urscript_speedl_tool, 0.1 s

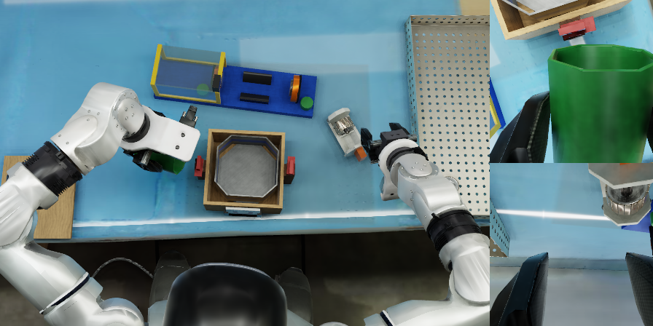R 235 859 271, -11 71 70, -99 2 -17, 47. L -125 793 209, 25 96 -9, -34 0 -94, 52. Camera 955, 0 97 24, 100 0 0

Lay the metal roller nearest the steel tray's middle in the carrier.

speedl(in_tool([0.060, -0.133, -0.104, 0.10, 0.03, 0.09]), a=5) # right
rq_move(114) # right
speedl(in_tool([0.000, 0.000, 0.000, 0.00, 0.00, 0.00]), a=5) # left
rq_move(132) # left
